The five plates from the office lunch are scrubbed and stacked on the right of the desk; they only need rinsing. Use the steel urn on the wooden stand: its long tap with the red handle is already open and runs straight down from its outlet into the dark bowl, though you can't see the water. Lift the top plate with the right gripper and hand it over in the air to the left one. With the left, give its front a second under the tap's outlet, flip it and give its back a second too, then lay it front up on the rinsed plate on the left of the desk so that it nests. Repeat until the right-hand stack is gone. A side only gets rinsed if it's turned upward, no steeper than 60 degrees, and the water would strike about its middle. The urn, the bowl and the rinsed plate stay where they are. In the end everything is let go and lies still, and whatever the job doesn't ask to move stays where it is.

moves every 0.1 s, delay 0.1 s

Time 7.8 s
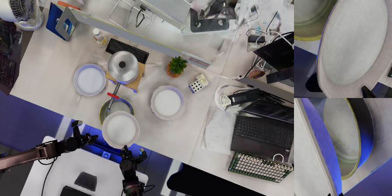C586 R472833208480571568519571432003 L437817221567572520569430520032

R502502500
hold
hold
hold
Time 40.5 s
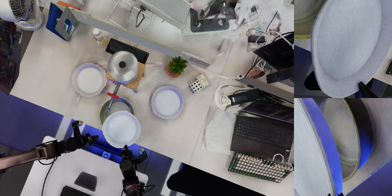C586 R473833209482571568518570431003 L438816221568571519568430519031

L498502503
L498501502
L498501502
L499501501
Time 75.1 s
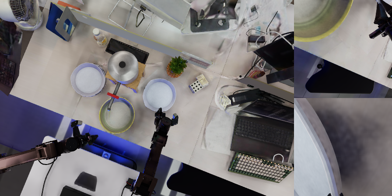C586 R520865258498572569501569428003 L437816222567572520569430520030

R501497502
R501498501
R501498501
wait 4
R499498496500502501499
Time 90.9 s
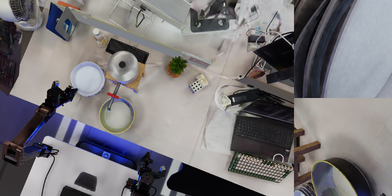C586 R502826197511571569490570430060 L401857286548572551550430552009

L496494497
L489486489
L484480483
L478476477499499501505
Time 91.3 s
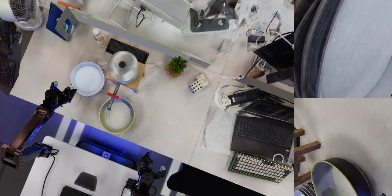C586 R502826197511571569490570430060 L399850284549570552549429551013

L474478471498500501505
L471478468498500501536
L471478467497500501534
L478485473497500501539
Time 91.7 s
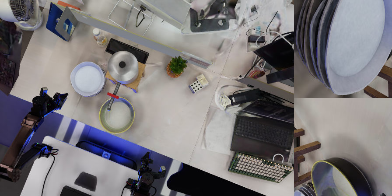C586 R502826197511571569490570430060 L388839273548570553548429550048

L485491481497501501522
L493498490498501501510
L497501495
L499502498
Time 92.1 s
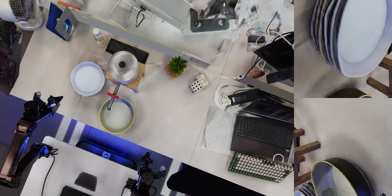C586 R502826197511571569490570430060 L385836269549571551549430551069

L499502498
L499502498
L499502499
L499502499
hold
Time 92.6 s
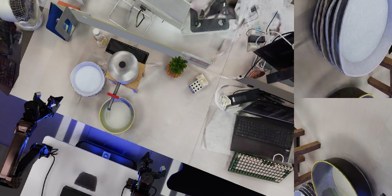C586 R502826197511571569490570430060 L385836269548571551549430551069

hold
hold
hold
hold
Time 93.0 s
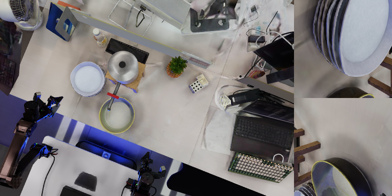C586 R502826197511571569490570430060 L385836269548571551549430552069

hold
hold
hold
hold
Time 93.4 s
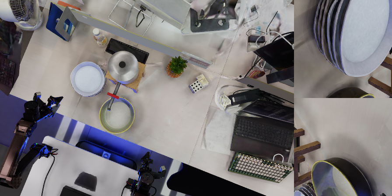C586 R502826197511571569490570430060 L385837269548572550549430552069

hold
hold
hold
hold
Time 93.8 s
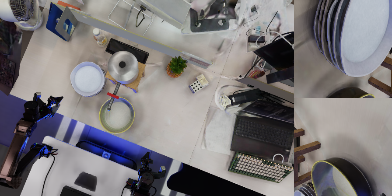C586 R502826197511571569490570430060 L385837269548572550549430552069

done
